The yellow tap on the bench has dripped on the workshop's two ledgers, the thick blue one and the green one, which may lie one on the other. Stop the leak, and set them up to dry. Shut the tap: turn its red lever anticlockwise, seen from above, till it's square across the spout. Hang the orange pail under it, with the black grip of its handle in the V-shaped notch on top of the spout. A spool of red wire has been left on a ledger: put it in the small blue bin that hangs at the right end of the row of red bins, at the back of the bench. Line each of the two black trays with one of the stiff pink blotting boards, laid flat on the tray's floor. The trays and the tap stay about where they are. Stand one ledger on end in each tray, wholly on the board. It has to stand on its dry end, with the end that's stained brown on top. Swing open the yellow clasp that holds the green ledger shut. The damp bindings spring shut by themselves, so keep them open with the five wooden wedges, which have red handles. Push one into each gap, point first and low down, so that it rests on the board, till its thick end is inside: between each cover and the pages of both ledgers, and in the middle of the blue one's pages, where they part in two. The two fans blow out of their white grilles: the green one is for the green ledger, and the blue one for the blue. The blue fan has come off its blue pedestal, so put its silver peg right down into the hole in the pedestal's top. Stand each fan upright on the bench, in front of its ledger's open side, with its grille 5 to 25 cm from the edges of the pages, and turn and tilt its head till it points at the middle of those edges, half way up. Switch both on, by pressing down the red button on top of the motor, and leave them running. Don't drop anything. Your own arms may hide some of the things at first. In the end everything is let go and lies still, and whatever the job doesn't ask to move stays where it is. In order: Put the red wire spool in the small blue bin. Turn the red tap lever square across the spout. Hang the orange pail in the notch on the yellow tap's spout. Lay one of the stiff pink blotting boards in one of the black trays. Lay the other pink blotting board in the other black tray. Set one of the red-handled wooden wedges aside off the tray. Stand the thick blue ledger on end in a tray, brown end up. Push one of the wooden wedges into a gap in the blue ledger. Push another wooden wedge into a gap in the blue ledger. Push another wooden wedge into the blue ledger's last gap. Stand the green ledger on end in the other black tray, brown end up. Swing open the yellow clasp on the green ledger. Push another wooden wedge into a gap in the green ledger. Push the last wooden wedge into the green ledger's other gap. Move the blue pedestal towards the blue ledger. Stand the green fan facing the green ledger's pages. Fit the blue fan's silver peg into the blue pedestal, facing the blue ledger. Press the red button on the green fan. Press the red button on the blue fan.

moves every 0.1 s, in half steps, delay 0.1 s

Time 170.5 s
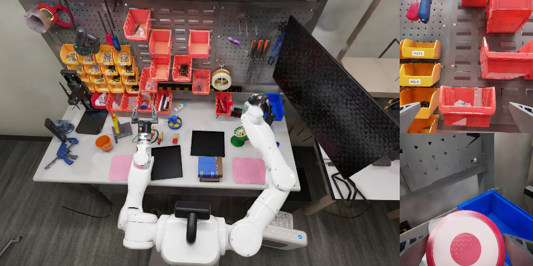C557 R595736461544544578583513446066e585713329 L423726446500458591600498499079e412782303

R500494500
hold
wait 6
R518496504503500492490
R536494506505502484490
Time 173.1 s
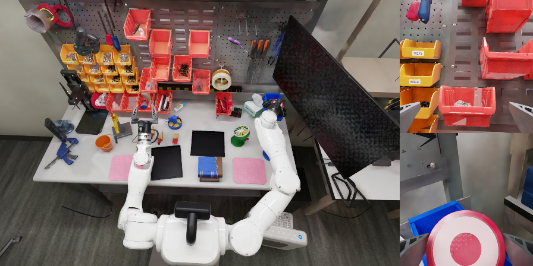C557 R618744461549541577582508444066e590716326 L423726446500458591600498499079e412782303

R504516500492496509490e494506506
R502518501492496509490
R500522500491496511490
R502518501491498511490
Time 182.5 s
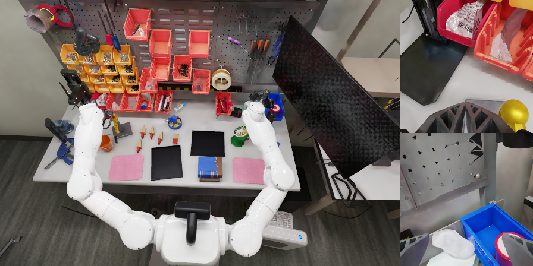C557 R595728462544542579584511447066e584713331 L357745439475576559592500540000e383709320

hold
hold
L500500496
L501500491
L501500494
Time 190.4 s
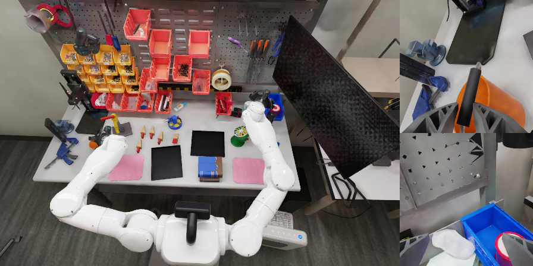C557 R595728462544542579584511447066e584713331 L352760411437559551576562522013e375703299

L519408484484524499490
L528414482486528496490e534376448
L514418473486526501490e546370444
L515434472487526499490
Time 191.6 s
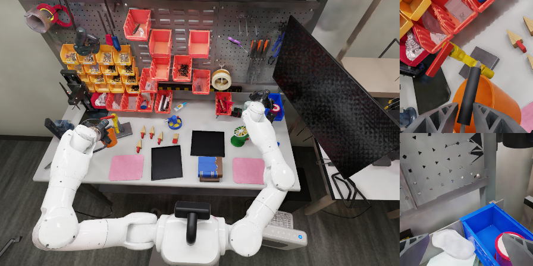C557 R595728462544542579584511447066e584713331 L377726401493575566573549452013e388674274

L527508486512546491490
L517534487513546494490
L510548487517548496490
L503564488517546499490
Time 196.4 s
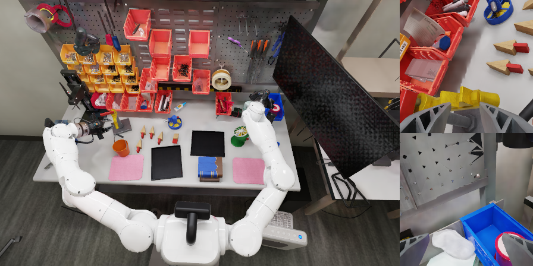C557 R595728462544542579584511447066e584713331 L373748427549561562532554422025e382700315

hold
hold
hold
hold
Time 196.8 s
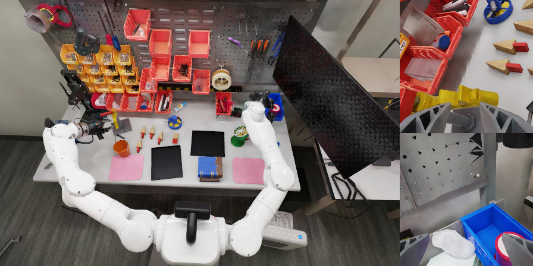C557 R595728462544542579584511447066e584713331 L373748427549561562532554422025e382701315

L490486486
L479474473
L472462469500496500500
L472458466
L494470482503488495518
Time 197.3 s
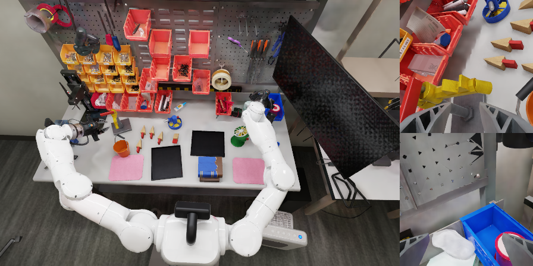C557 R595728462544542579584511447066e584713331 L369743422548562562533553422025e380700310

L512486500504478490518
L535494508505472489511
L543492515506466487500
L552490515508466486500
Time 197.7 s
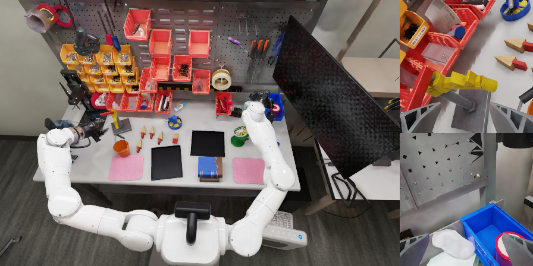C557 R595728462544542579584511447066e584713331 L368742422537559571551551431043e375702297

L551486517507472488500e481570455
L541484514508482491500e492528474
L540486515508476491500
L529498518505462491500
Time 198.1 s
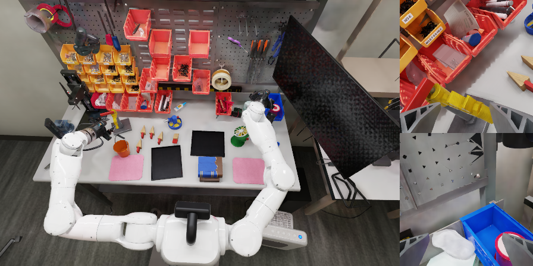C557 R595728462544542579584511447066e584713331 L376742424528554579566549443043e371712289

L543508517505460491500
L548508521508460491500
L547508522509460489500
L549508523508460486500
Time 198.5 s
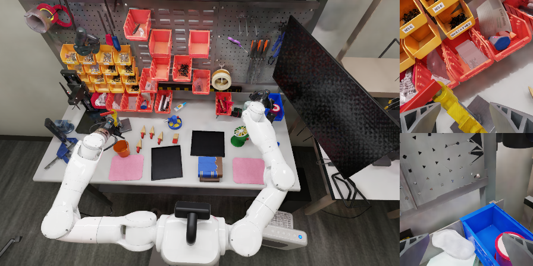C557 R595728462544542579584511447066e584713331 L380741429505549587583546469043e371709285

L546510524508462486500
L545504526511464486500
L538514526511464486500
L535520527511464486500e551620588
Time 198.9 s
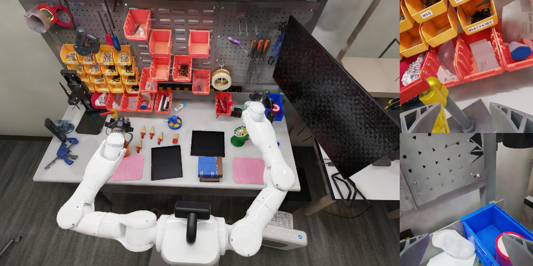C557 R595728462544542579584511447066e584713331 L387745434479543588592538503043e373730299

L530532528509460485500e568608591
L524538529509458482500
L515546528508456484500
L509550527507454485500
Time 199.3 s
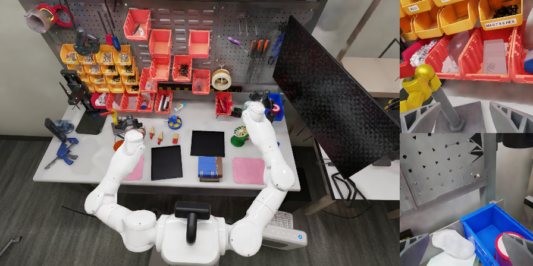C557 R595728462544542579584511447066e584713331 L390751439461540582591529529043e385749314

L498558527505452484500
L488562528505452484500e587520565
L465570523508452484500
L450576521508452484500
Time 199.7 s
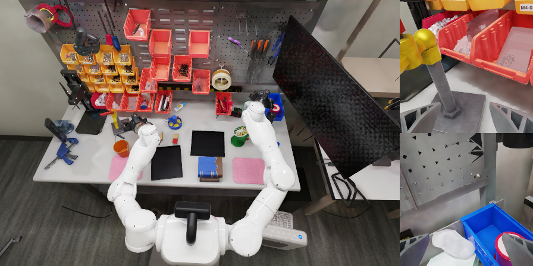C557 R595728462544542579584511447066e584713331 L389763445437542565576514564043e405758330

L438578516506454483500
L439576514506458483500e571490541
L448558508506468487500e557490533
L463550503503476488500
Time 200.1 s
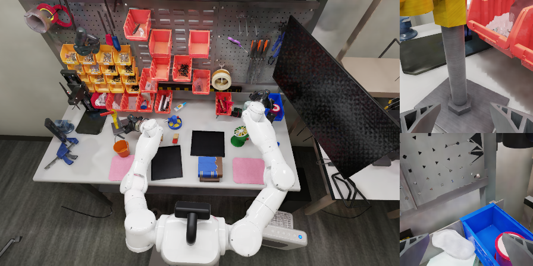C557 R595728462544542579584511447066e584713331 L378778449425547547554502584043e417757338

L477522502500488496500
L493506500
hold
hold
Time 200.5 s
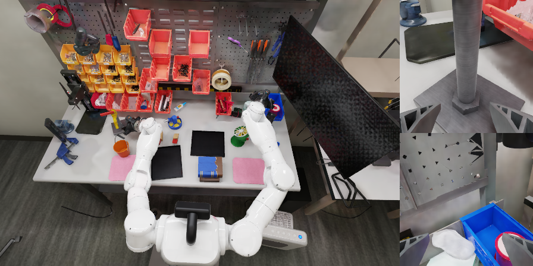C557 R595728462544542579584511447066e584713331 L375782449423549542548500588043e421755341

hold
L485508509
L468518518
L454524521
L450528523498500499500
L458522519
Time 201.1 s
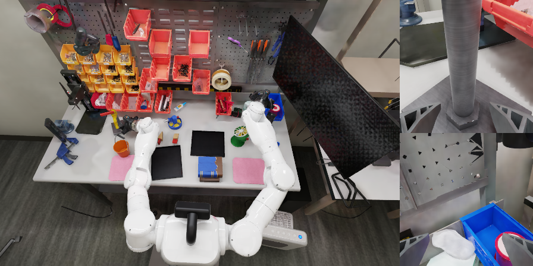C557 R595728462544542579584511447066e584713331 L370785452424549542548500587043e422752343

L465516511
L484508507500500500460
L494502499500500500460
L498500499500500500470
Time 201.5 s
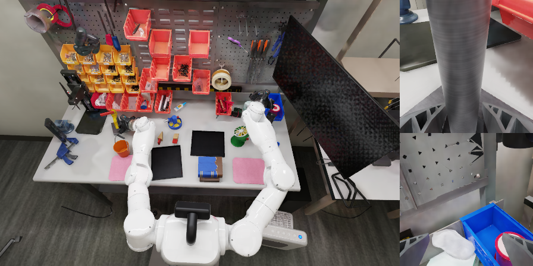C557 R595728462544542579584511447066e584713331 L364789455424549542549500587026e423747346

L499498502500500500479
L500500500500500500478
L500500500500500500478
hold
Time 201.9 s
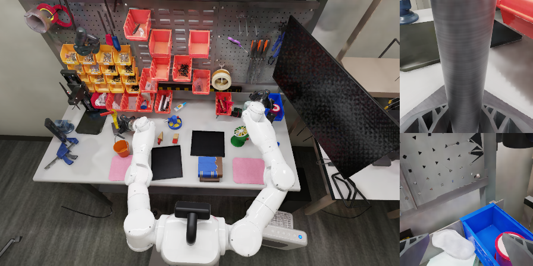C557 R595728462544542579584511447066e584713331 L364789455424549542549500587022e423747346

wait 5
L501500494
L503500488
L505498484
L503498483
L502498485
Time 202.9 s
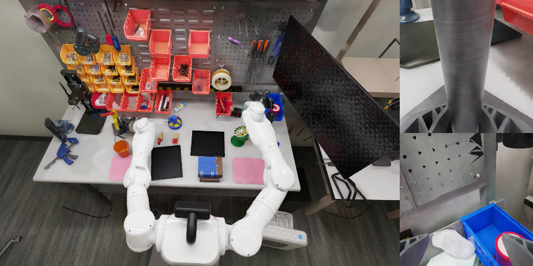C557 R595728462544542579584511447066e584713331 L365789454424550543549500587022e421750344

L501498484
L502498482
L502498482
L500498488
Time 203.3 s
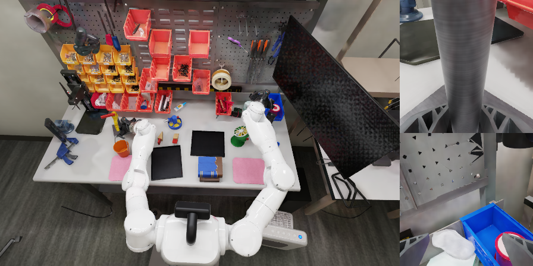C557 R595728462544542579584511447066e584713331 L366789451425550543549500587022e419754341

L500498488
L499500486
L498498487
L497498493
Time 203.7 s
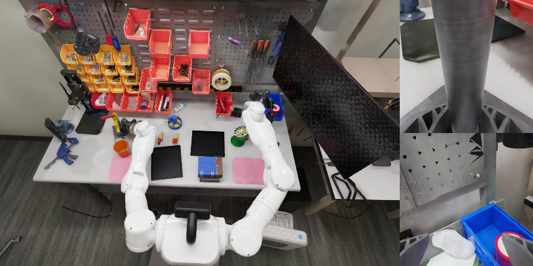C557 R595728462544542579584511447066e584713331 L367789449425550543550500587022e418756339

L496498495
L495500497
L495500497
L495498497
L495500497
L495500497e506506499
L495500497
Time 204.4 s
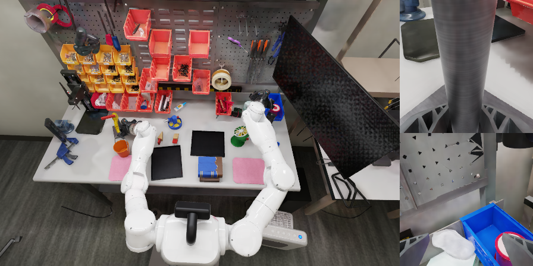C557 R595728462544542579584511447066e584713331 L367789448424550543549500587022e417757339

L498500499
hold
hold
L500500500500500500516
L502500501500500500516
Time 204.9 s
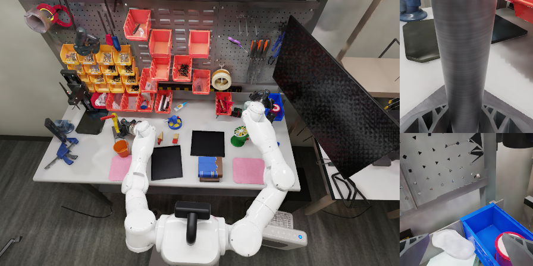C557 R595728462544542579584511447066e584713331 L366789448424549543549500587022e418757339

L502500501500500500514
L504502500
L504502500
hold
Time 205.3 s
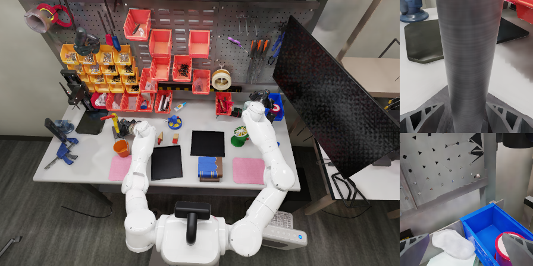C557 R595728462544542579584511447066e584713331 L366789448424549542548500587037e418757339

hold
L518492494
L532482489
L554472493
L563468497
L585468496510506499488
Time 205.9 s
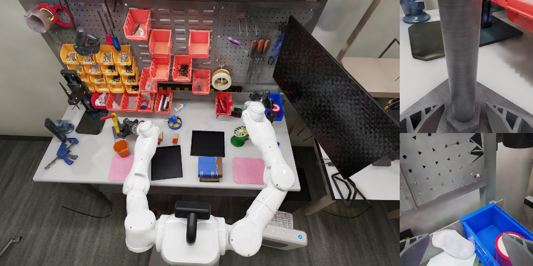C557 R595728462544542579584511447066e584713331 L373785446424549542548501588037e420760338

L600468491518508497488e539552475
L615470477527518498493e538580446
L622476467534524498500
L582464459530530512500
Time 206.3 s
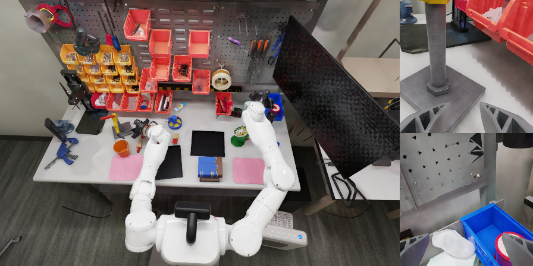C557 R595728462544542579584511447066e584713331 L393777443428542555555487582026e425769331

L553452460523538524500e460558405
L511444460513538532500e438540406
L494450461507536535500
L478444463505534538500
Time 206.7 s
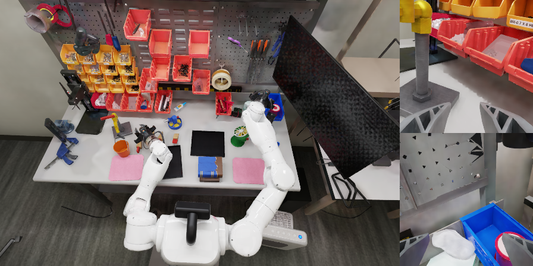C557 R595728462544542579584511447066e584713331 L403769437439525575575486565026e418780315

L482450465501534536500
L482452468498536537500
L482456468497536538500
L479460469496536537500
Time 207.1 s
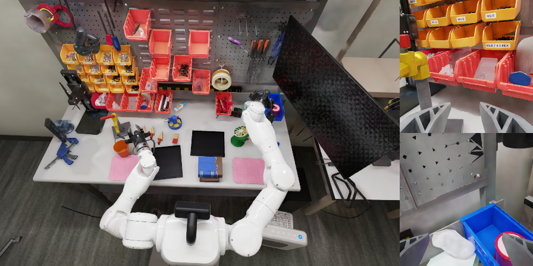C557 R595728462544542579584511447066e584713331 L399757430458508591591510541026e394771297

L478466470491536537500
L475468473489534538500e429388421
L476470474489534538500e457412424
L474474474487532537500
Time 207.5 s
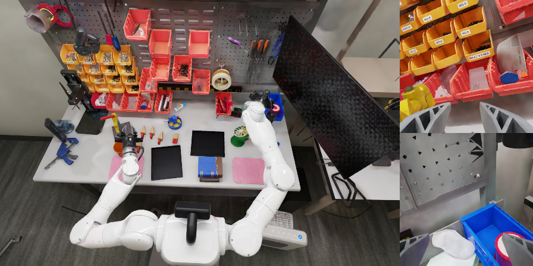C557 R595728462544542579584511447066e584713331 L396751426479505598593532518026e377752282

L474476474486532538500
L470478477484530537500
L466480479483528534500
L472480480483528534500
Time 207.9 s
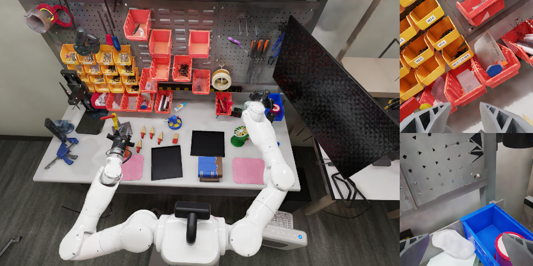C557 R595728462544542579584511447066e584713331 L394746421503513599582556490026e375744270

L476484483481526535500
L482486487478526536500
L486486489478526536500
L487492490477524537500
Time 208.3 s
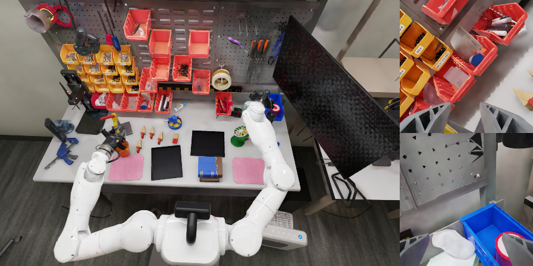C557 R595728462544542579584511447066e584713331 L390744416519533592558572462026e373737270

L491496492475522536500
L497500493475522536500
L498502496473520535500
L500506496471520536500
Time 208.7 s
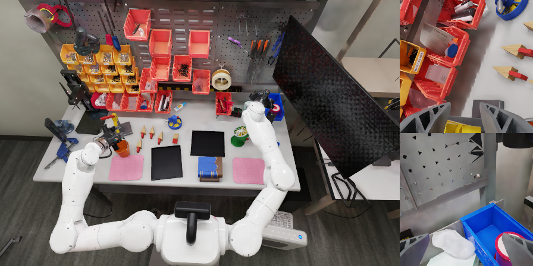C557 R595728462544542579584511447066e584713331 L389745414522555581530575441026e371729279

L504504498472520537500
L504506498472520537500
L503508495471520536500
L502506497471520536500
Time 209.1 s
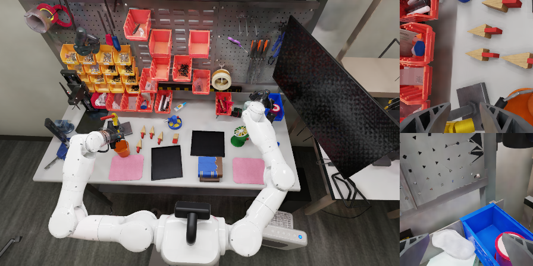C557 R595728462544542579584511447066e584713331 L390747412515576563501564423026e371719291

L502506497472518537500
L504506498472518537500
L505508496471520536500
L503508495471520536500
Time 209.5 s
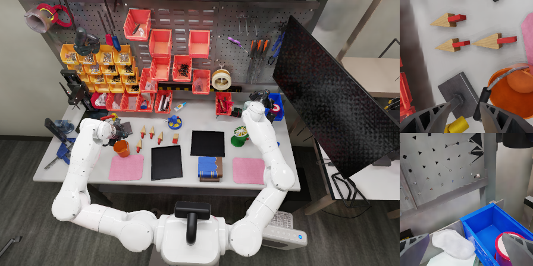C557 R595728462544542579584511447066e584713331 L390749411503588547478547414026e374710303

L501508494471520536500e541434551
L501510494472518534500
L494504494473516535500
L496504495480512528500
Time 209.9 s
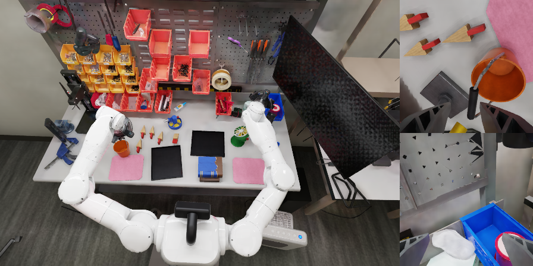C557 R595728462544542579584511447066e584713331 L392751409483595527455517413026e383697314

L495502497487508520500
L495502497492504509500
Le511484502
L497496501
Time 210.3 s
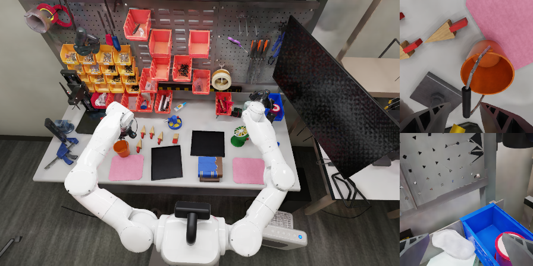C557 R595728462544542579584511447066e584713331 L391752409474594520449504414026e388690318

L499496502
hold
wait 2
L497516505
L493534507
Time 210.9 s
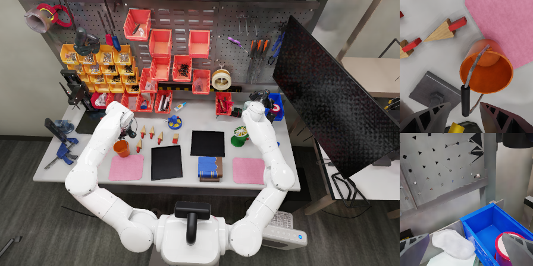C557 R595728462544542579584511447066e584713331 L391752409474594520449504414026e389689318

L486550508497498501500
L484558507e509494508
L485548505e511488505
L485532502
